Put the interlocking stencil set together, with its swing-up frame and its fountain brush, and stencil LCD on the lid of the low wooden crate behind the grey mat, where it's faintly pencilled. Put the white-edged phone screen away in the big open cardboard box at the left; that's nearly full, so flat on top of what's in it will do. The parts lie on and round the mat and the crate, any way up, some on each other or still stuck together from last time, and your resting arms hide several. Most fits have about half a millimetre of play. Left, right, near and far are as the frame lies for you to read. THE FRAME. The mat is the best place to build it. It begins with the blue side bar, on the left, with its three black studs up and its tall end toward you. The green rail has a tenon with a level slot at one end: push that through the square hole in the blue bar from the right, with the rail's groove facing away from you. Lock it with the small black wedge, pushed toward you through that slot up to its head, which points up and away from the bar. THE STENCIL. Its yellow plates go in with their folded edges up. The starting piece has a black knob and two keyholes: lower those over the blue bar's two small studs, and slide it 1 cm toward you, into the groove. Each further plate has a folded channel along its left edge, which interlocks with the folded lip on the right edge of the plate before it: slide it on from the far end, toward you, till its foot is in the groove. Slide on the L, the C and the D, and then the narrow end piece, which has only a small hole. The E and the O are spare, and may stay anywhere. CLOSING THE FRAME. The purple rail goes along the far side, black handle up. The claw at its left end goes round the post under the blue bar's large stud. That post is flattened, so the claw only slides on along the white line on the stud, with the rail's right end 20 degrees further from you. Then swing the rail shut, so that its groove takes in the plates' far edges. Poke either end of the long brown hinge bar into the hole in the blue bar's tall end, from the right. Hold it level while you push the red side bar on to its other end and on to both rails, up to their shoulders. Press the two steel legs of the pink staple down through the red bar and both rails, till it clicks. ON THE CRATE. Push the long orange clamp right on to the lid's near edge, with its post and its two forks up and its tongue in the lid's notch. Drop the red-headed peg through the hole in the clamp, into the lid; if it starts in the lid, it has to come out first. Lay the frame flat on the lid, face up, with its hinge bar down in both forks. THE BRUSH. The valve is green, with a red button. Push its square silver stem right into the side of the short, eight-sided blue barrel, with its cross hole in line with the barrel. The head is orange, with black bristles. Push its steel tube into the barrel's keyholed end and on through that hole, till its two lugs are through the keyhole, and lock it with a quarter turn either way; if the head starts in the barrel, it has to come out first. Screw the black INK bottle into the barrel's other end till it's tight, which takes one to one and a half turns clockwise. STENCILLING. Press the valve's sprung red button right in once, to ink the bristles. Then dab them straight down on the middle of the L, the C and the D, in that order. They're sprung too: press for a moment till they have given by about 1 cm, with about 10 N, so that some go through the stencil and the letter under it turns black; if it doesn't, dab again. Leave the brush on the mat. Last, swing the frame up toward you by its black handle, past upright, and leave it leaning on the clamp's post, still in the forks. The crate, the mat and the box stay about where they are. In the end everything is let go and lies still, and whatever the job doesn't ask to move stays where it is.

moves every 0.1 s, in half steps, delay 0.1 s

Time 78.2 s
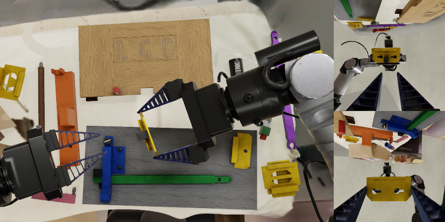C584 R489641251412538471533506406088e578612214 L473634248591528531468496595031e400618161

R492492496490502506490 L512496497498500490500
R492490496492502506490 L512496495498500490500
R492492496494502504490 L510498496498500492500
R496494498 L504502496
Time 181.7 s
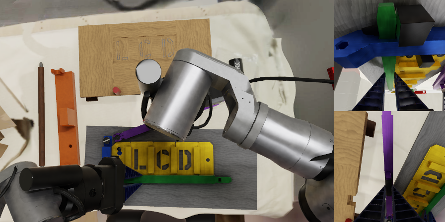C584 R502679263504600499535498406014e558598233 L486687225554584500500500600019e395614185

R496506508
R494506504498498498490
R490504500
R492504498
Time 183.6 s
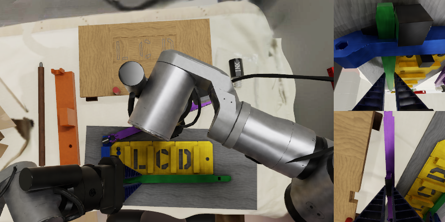C584 R499681264506600502537500407014e553598233 L486687225554584500500500600019e395614185

R479502489
R479500489
R500500500500500500490
hold
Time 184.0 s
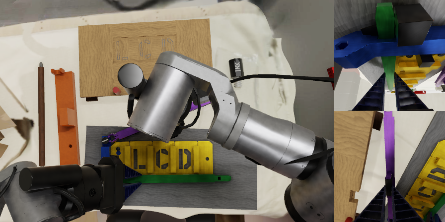C584 R499681264506600502537500407014e553598233 L485687225554584500500500600019e395614185

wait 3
R502500502498498500490
R508500504
R500500502
R494500498
R492500496
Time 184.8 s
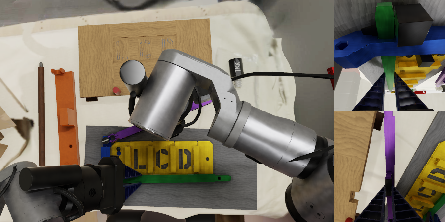C584 R499681265506600502538499408014e553598233 L486687225554584500500500600019e395614185

R488500493
R482500493
R480500493
R477500489
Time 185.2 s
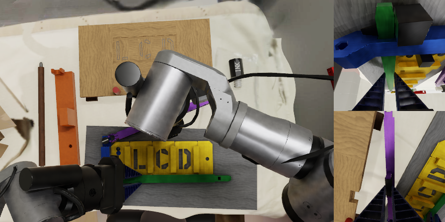C584 R499681265508600502538499407014e552598233 L486687225554584500500500600019e395614185

R473500487
R471500487
R500500500500500500490
R500500500
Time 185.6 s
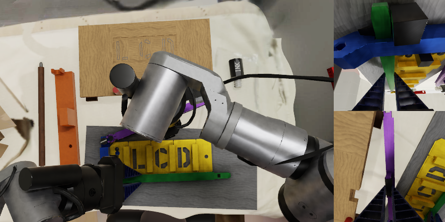C584 R498681264508600502537499407014e551598233 L485687225554584501499500600019e395614185

hold
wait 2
R492498498500498498490
R486498497500496496490
R482498495
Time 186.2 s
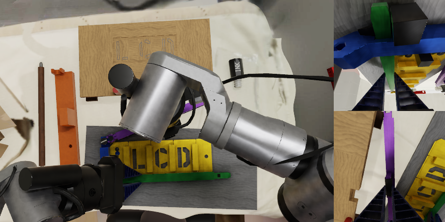C584 R498681264510599503538499407014e550597234 L485687225554584501499500600019e395614185

R478500493
R478500493
R478500493
R500500500500500500490
